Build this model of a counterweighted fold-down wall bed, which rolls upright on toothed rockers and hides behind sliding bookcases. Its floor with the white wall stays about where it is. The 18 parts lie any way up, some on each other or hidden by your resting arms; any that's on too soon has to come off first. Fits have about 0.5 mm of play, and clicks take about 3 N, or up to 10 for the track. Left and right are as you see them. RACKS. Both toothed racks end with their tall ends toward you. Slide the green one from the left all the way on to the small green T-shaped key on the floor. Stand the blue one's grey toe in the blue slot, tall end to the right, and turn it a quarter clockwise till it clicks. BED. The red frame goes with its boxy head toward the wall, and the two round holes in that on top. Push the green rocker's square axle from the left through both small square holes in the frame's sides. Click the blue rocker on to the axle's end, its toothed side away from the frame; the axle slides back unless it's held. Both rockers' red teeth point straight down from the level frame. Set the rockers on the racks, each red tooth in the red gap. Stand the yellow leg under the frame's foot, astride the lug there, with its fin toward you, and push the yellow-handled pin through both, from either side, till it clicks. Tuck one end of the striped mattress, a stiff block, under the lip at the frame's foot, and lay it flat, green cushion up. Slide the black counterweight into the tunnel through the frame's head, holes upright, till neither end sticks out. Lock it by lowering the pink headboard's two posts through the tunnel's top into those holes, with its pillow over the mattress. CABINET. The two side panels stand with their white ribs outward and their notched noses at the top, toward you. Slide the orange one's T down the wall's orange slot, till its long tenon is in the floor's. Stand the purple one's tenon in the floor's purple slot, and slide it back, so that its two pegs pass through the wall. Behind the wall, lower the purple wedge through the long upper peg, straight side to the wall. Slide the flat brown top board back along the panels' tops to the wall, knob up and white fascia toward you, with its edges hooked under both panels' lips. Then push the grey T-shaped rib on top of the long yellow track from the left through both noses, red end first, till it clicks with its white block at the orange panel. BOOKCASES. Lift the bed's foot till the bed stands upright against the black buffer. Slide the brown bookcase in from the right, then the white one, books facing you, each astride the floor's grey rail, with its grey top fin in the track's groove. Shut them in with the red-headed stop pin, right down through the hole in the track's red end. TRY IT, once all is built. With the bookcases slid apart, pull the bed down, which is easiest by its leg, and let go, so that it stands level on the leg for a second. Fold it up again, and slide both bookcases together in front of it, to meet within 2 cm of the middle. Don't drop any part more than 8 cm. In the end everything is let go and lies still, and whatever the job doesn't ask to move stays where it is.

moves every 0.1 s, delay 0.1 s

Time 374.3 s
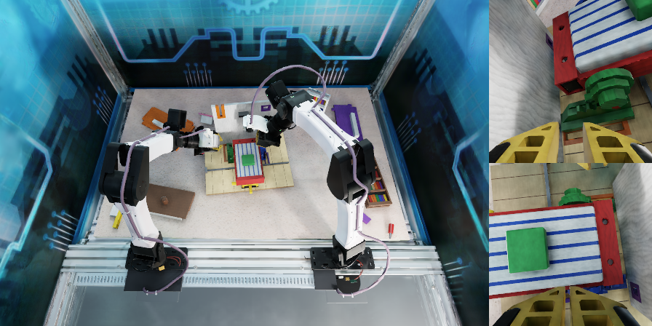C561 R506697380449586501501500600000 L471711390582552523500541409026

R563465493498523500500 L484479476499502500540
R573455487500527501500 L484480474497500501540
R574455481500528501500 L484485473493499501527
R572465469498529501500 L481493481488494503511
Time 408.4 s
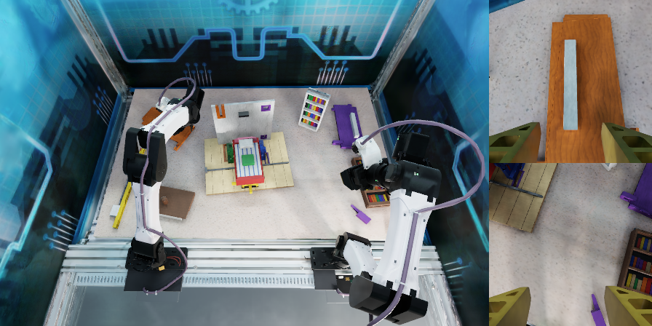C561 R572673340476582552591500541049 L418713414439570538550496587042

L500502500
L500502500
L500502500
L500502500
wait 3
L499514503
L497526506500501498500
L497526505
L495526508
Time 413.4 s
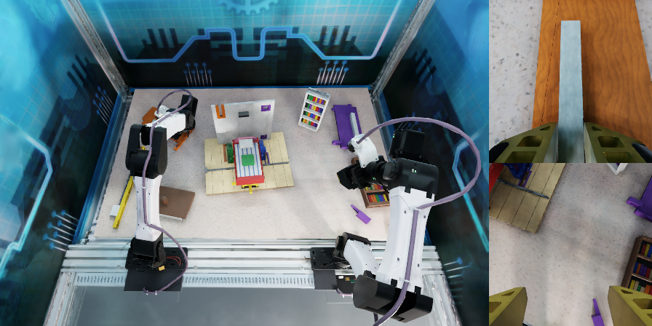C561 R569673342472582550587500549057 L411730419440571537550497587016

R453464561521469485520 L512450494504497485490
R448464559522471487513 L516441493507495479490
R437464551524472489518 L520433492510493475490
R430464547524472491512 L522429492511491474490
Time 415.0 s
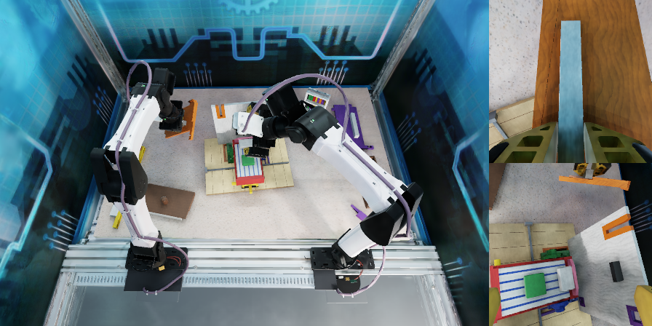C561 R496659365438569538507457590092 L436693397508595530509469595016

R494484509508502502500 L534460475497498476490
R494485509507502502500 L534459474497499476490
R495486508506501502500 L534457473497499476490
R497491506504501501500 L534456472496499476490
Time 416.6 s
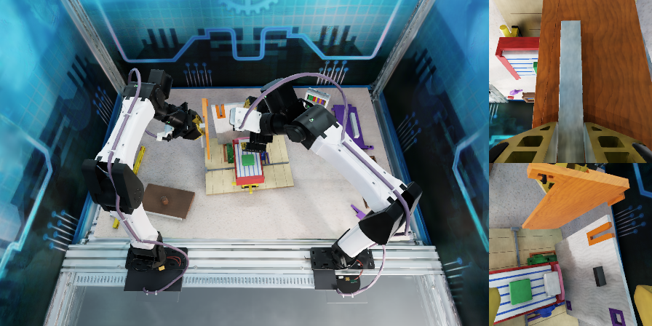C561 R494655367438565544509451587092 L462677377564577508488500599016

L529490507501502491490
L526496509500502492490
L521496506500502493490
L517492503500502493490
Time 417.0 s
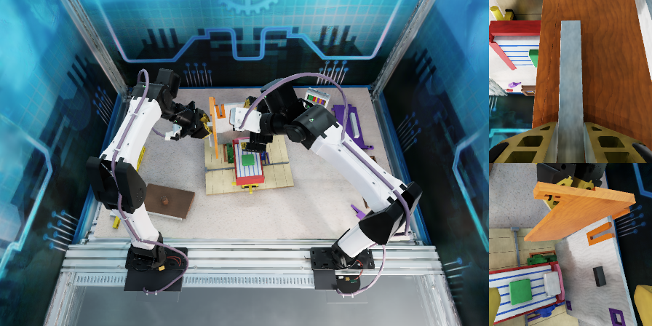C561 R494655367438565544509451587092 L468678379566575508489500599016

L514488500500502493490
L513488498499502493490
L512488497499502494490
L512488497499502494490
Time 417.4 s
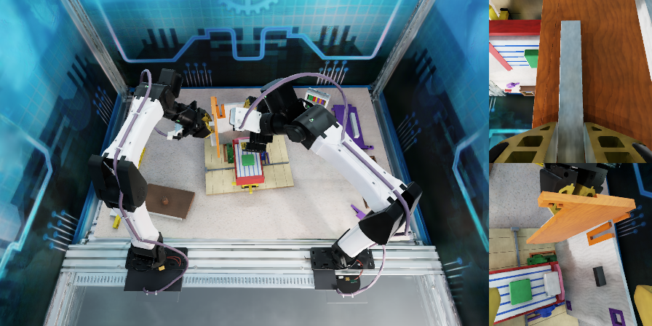C561 R494655367438565544509451587092 L469678380566574508489500599016

L511489498500501494490
L508489499500501495490
L505491500501501497490
L502493501
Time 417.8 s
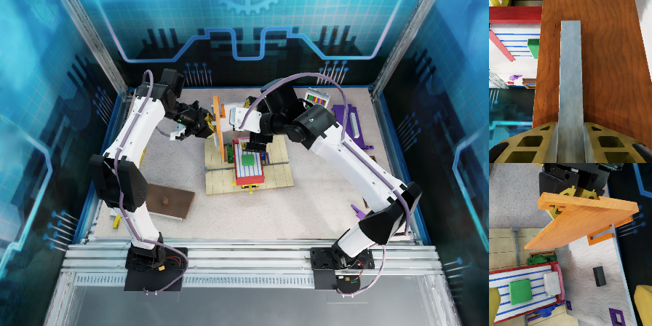C561 R494655367438565544509451587092 L471676379570571506490501599016

L500498500
hold
L499503499
L499503499
L499502499
L499502499
L499502499
L499502499
L499502499
L499502499
L500506504
L501510509500500501490
L501512512
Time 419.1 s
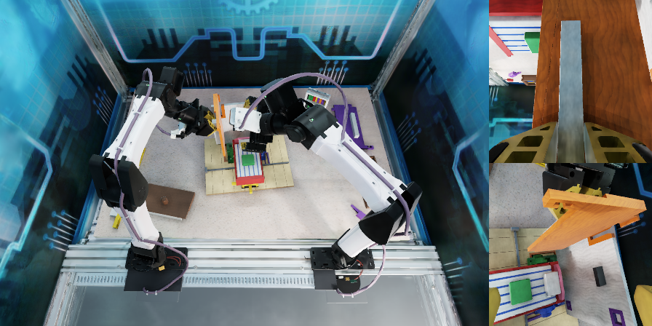C561 R494655367438565544509451587092 L472676380571570506490501600016

L501511513
L500507512504500501490
L500504511505500500490
L499501509505500500490
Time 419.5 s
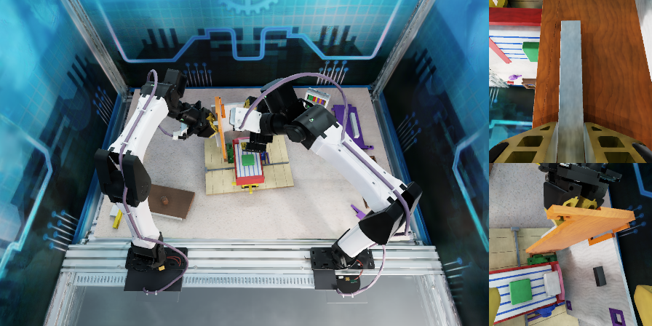C561 R494655367438565544509451587092 L472680382570571504490505599016

L499502507504500500490
L499503506504500501490
L499503506503500501490
L499504505503500501490
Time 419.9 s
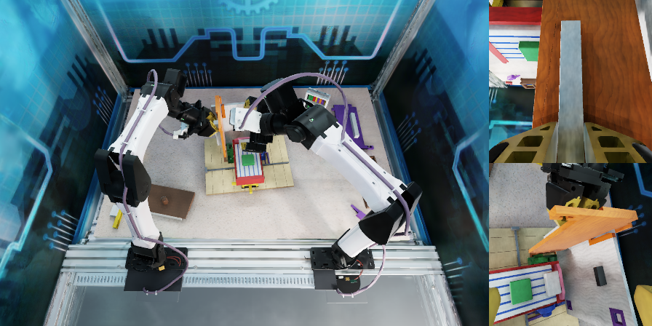C561 R494655367438566543509451587092 L472680382570571505490503599016

L499505505503500501490
L499506504
L498506503
L498505503
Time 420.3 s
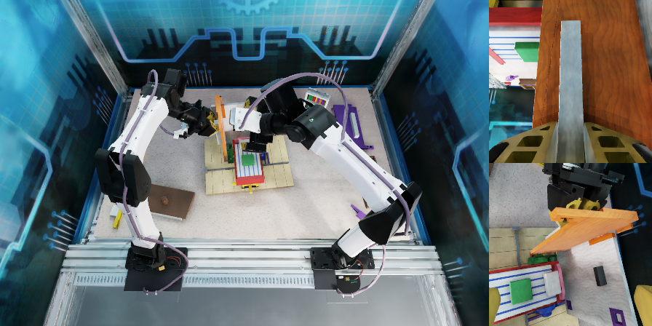C561 R494655367438566543509451587092 L473680383571571506490502600016

L499504503
L499507503
L500510502
L499513501
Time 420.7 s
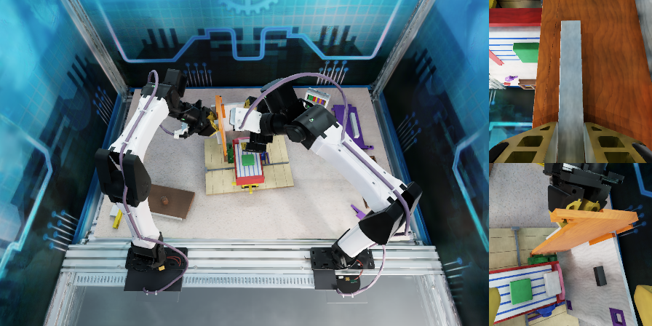C561 R494655367438566543509451587092 L473681384571570506490501600016

L498513501
L498509501
L498505502
L498502502
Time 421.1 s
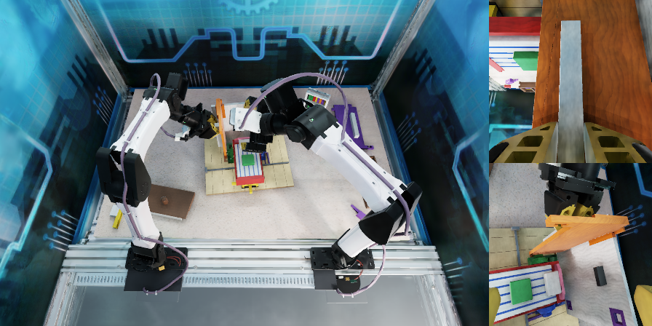C561 R494655367438566543509451587092 L473684383571571505490502600016

L498501502
L498501501
L498501501
L498501501
hold
L499498501
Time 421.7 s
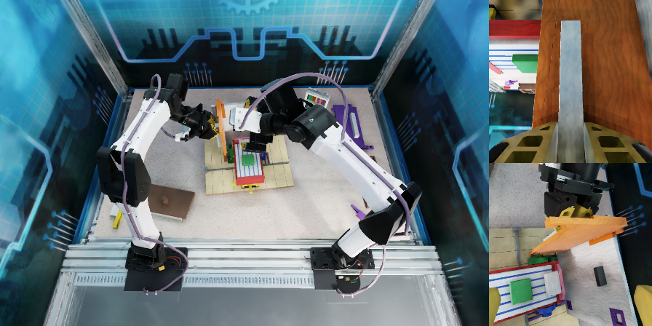C561 R494655367438565543509451587092 L473685384570571506490502600016

L499498500
L499498500
L499498500
L499497501
L499497501
L499497501
L499497500
L499502501
L499507502502499500490
L499507502
L500508502
L500506502
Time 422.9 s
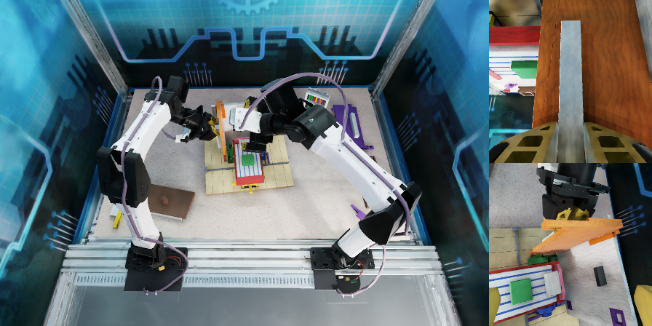C561 R494655367438565543509451587092 L472688384570571506491500600016

L500507502
L500504502
L500503501
L500504501
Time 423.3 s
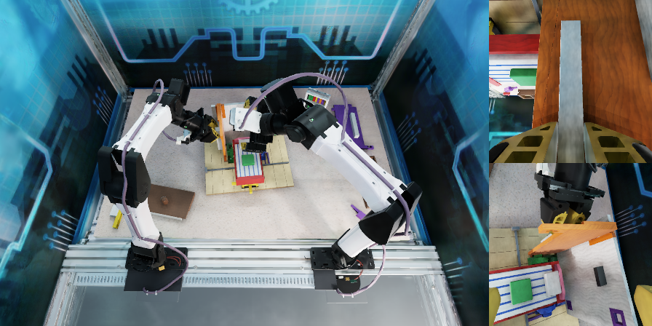C561 R494655367438565543509451587092 L472690384569572506491500600016

L500505500500499499490
L500503500
hold
hold
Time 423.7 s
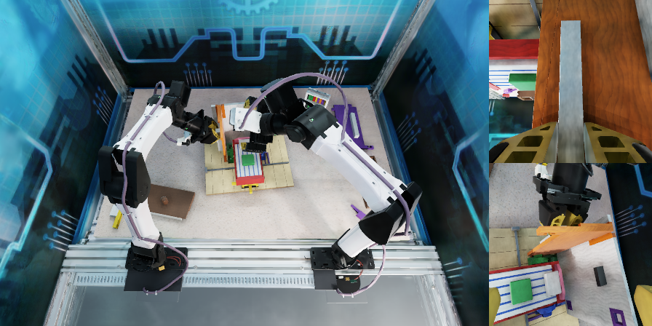C561 R494655367438565543509451587092 L472692384569572506491500600016

hold
L500498500
L500498500
L500498500
L500498500
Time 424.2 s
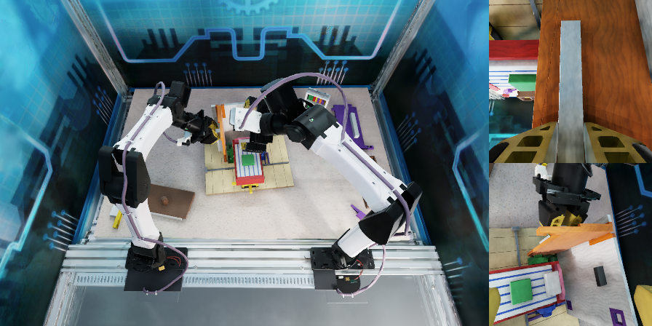C561 R494655367438565543509451587092 L472692384569572507490500600016

L501498500
L501497499
L501498499
L501498500
L501498500
hold
L501499500500500498490
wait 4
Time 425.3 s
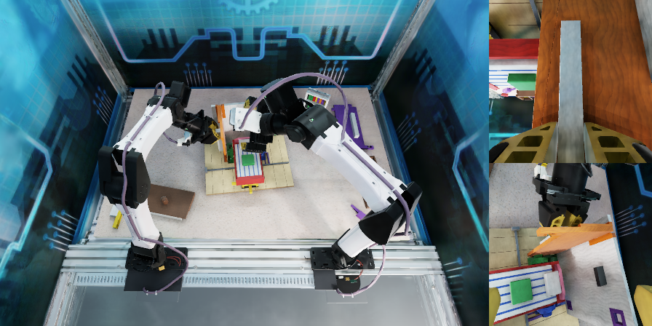C561 R494655367438565543509451587092 L473692384570571507490500599016

L502501499500501497490
L502503499500501497490
L502503500
L501502500
hold
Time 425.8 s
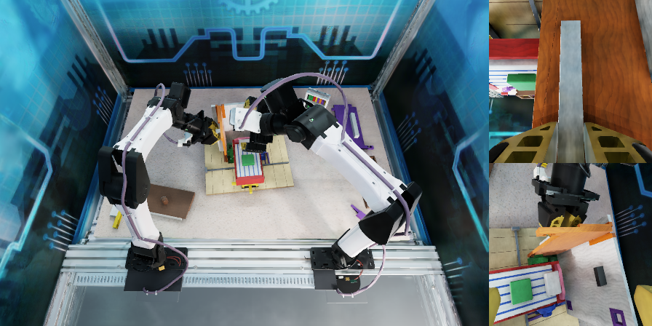C561 R494655367438565543509451587092 L473693384571570507490500599016

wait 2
L501504500
L502507501
L502507501
L501510500
L501512500
L501513500
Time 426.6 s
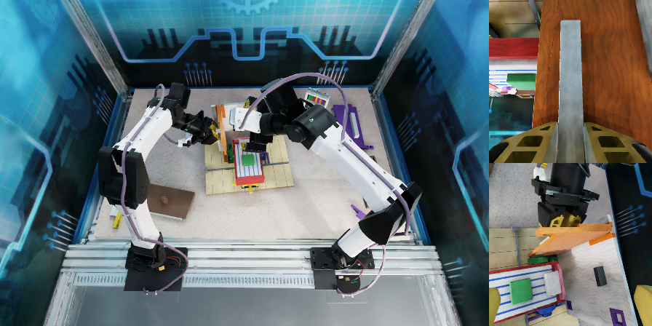C561 R494655367438565543509451587092 L473693384571570508489500599016

L501513500
L501513500
L501513500
L501513500
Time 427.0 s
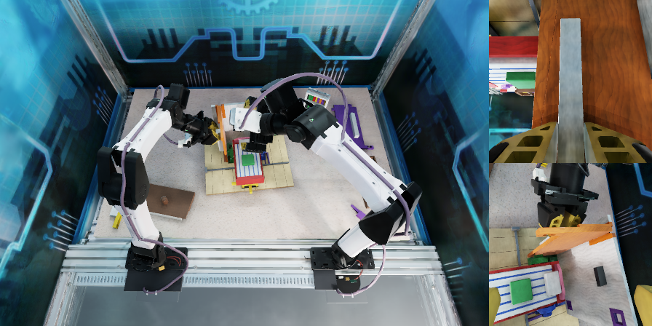C561 R494655367438565543509451587092 L473693384573568508489500599016

L500513500
L499512500
L499510500
L499509500
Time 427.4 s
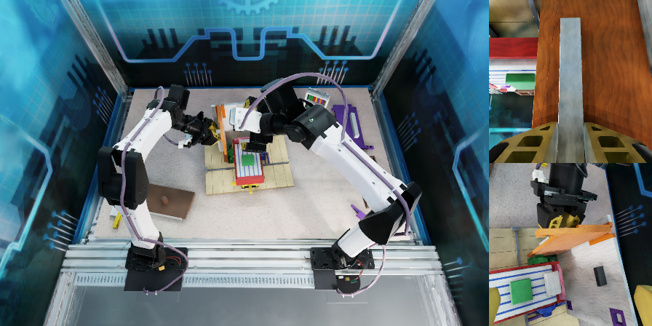C561 R494655367438565543509451587092 L473694384573568508489500599016

L499509500
L499508500
L499508500
L499505500
hold
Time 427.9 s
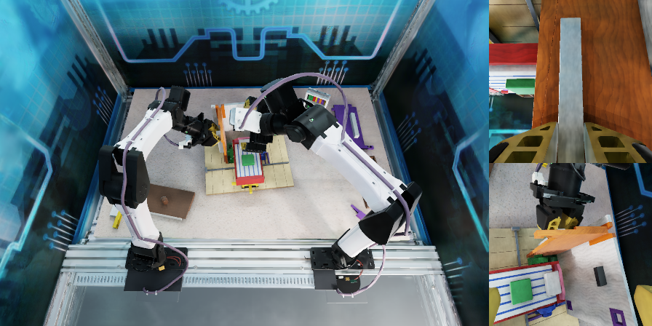C561 R494655367438565543509451587092 L473695384573568507490500600016

hold
L499501500499500502514
L499501500499499502510
L499501500499499502508
L500497499
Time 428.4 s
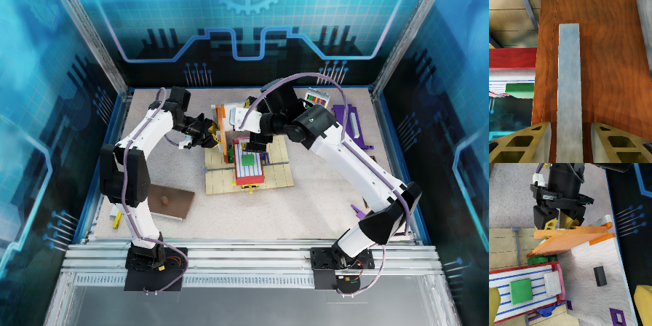C561 R494655367438565543509451587092 L473697384572569507491500600026

L500494499
L500494499
L500493499
L500493499
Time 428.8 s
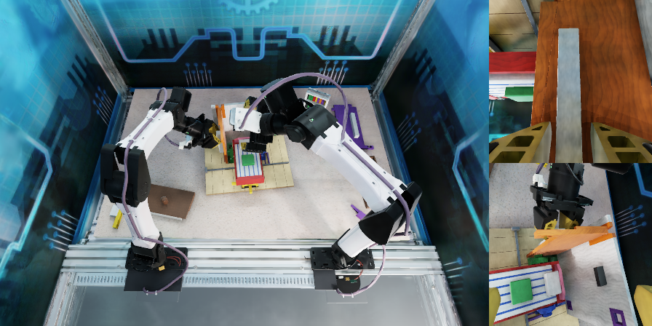C561 R494655367438565543509451587092 L473698384571570507491500600026

L500494499
L500493499
L500493500
L500493500
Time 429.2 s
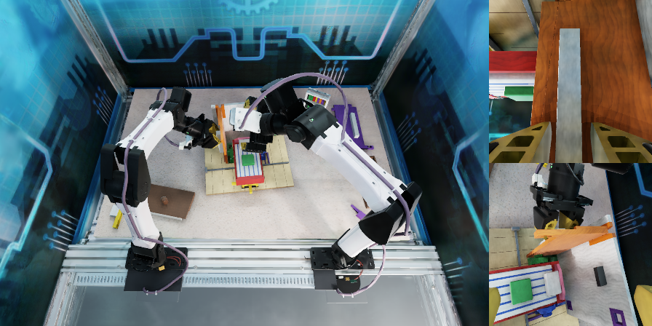C561 R494655367438566543509451587092 L473697384571570507490501599026

L500494500
L500496499
L500496498
L500496498
L500497499
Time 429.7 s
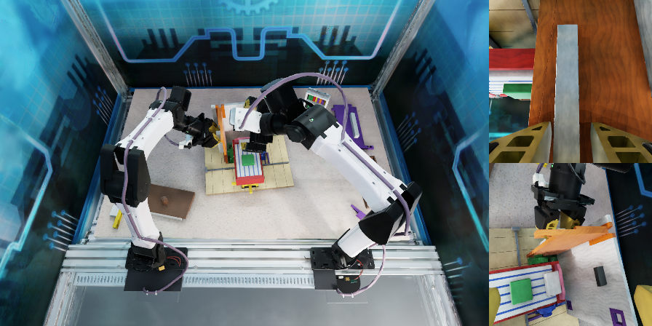C561 R494655367438566543509451587092 L473697384572570507490500599026

hold
hold
hold
hold
R512506505496505500489 L496496498500501499500
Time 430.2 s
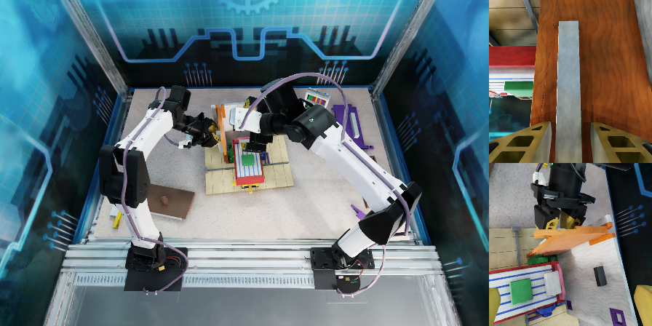C561 R494655367438566543509451587092 L473696384572569507490500599026

R524513511492510500489 L492491496501502498500
R547526518485518500467 L486486495501502498500
R567538524480525499473 L483482495501502498500
R580545520476530499473 L479479497501502498500
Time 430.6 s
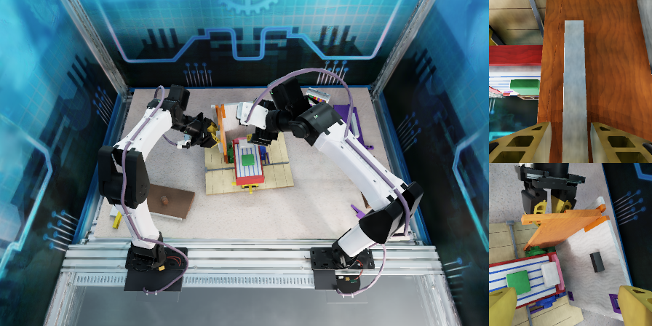C561 R502658373443568545519457588062 L471694383571570507491500600026

R582543512475532501486 L478478497501502497500
R579539512478532504493 L474477493506505499500
R576538515481533506500 L471476489511508500500
R570539528488532508500 L462473479527519506500
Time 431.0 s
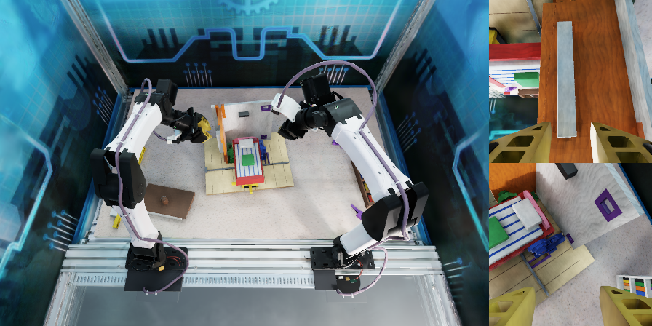C561 R529671382459579546550477583042 L464688383570571509491496600026

R563540540494531509500 L455471472542529513500
R563543550500530510500 L451475465550536520500
R565546558503530510500 L449485460552540526500
R567545551504529510500 L451496458551544533500
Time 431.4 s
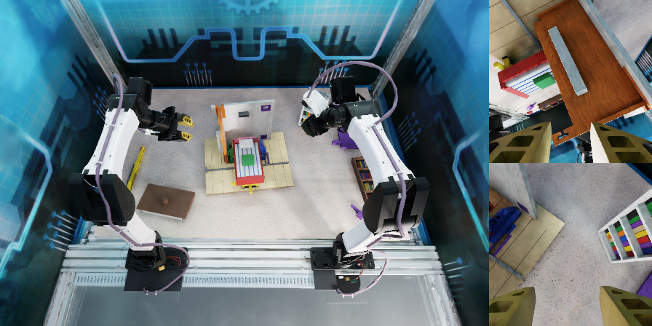C561 R552683392471580552577488562042 L450675376566572524516456589026

R564538544506526509500 L451503458550546538500
R562533535507524508500 L454507457546548542500
R562531530507523508500 L457507458544548544500
R569536524507525508500 L460511456541551548500
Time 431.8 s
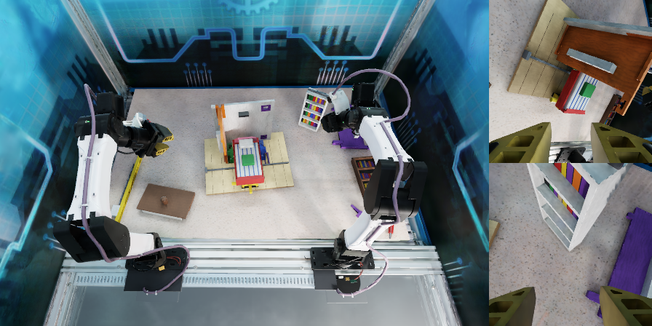C561 R574696404481578560593494536042 L436670361552576539563436543026

R574540518507526508500 L461515454538553553500
R573540511507525507500 L467518458531549551500
R568536507507523506500 L472518464524544547500
R549527503506516504500 L478518476515534537500
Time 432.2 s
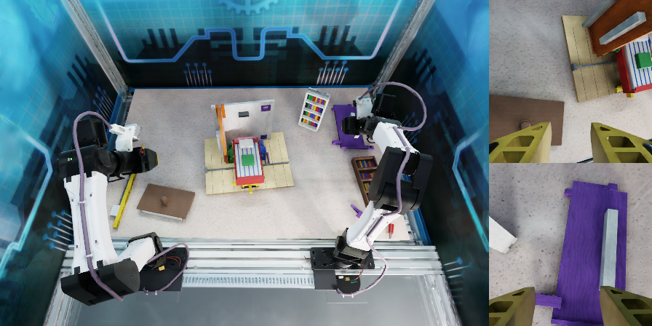C561 R598708407494575566600501509042 L425670346534579551594469486026

R534521501505511502500 L482518485509526528500
R517514501504505501500 L487516494504517518500
R508511501503502501500 L491515499501510511500
R504510501 L494512502499505506500
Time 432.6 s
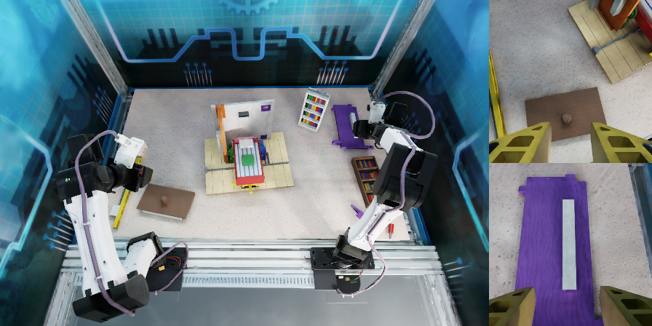C561 R609712407500572569600503497042 L422671340525580554592497461026

R503511499 L494511503498503503500
R503512498 L495510504498502502500
R503513498 L495510504
R502511498 L496509504
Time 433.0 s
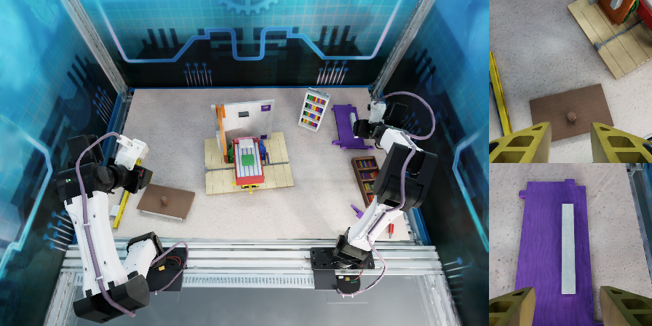C561 R609713408500571570600503497042 L421672340524581554591500458026

R501506499 L496506504
L497502504
R501498501 L497500504
L498499504
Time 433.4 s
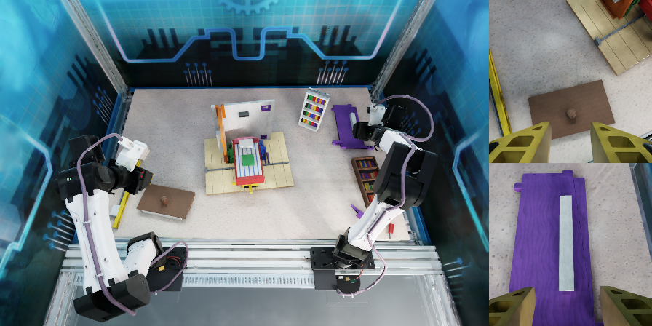C561 R609715407500572570600504497042 L421674340524582552591500458026

L499499503
L500499503
hold
hold
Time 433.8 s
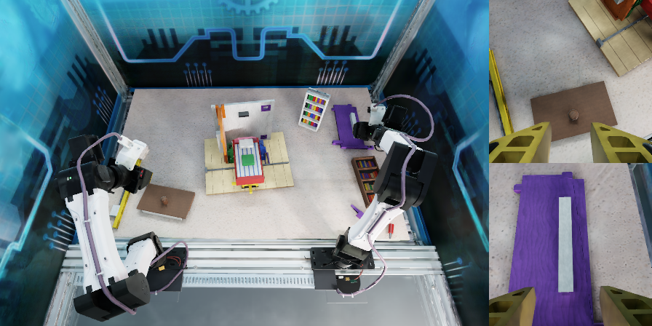C561 R609715407500571570600504497042 L420674341524582553591501458026

hold
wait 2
R499507510
R498515521502500500500
R498522529
